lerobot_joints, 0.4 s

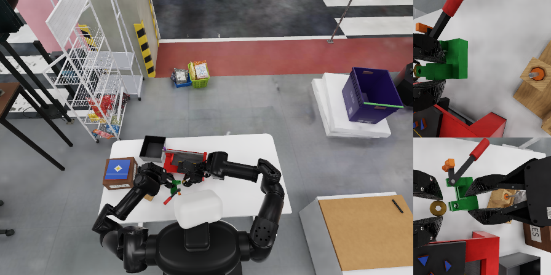R joints -77 -29 88 -103 -61 50 15, 418 87 123, 6 57 -82, 99 -12 0, 27. L joints -27 44 -33 -117 162 -50 83, 416 155 111, 3 -43 -90, 100 5 0, 26. Camera -113 -26 1424, 55 -2 -84, -4 -100 0
{"right_j1.pos": -77.1, "right_j2.pos": -28.7, "right_j3.pos": 87.7, "right_j4.pos": -102.9, "right_j5.pos": -61.4, "right_j6.pos": 50.3, "right_j7.pos": 15.4, "right_grip.pos": 29, "left_j1.pos": -26.7, "left_j2.pos": 43.6, "left_j3.pos": -33.3, "left_j4.pos": -116.5, "left_j5.pos": 162.5, "left_j6.pos": -49.7, "left_j7.pos": 82.8, "left_grip.pos": 28}

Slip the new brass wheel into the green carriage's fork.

{"right_j1.pos": -76.9, "right_j2.pos": -26.8, "right_j3.pos": 87.5, "right_j4.pos": -101.7, "right_j5.pos": -61.8, "right_j6.pos": 50.7, "right_j7.pos": 14.7, "right_grip.pos": 0, "left_j1.pos": -26.7, "left_j2.pos": 43.6, "left_j3.pos": -33.4, "left_j4.pos": -116.6, "left_j5.pos": 162.5, "left_j6.pos": -49.7, "left_j7.pos": 82.8, "left_grip.pos": 17}
